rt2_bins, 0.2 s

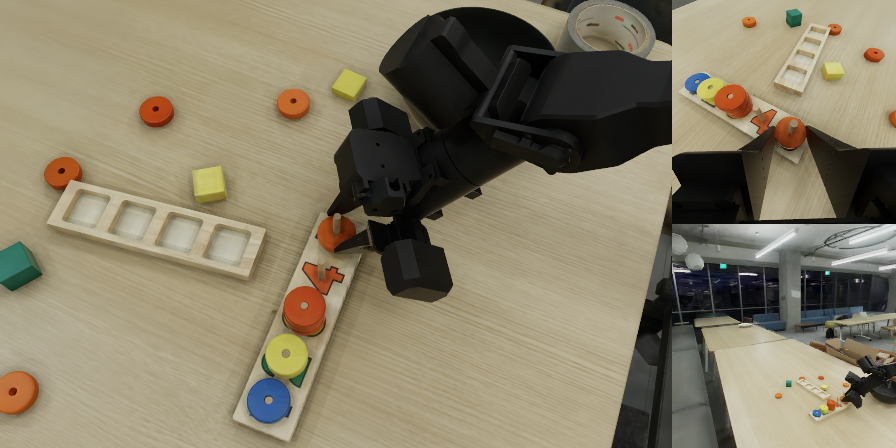R 474 -119 38, 67 17 -72, 25 -97 0, 33. Camera 456 129 549, 4 -44 -89, -100 -9 -1

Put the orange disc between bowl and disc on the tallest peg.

0 128 128 125 128 128 128 176
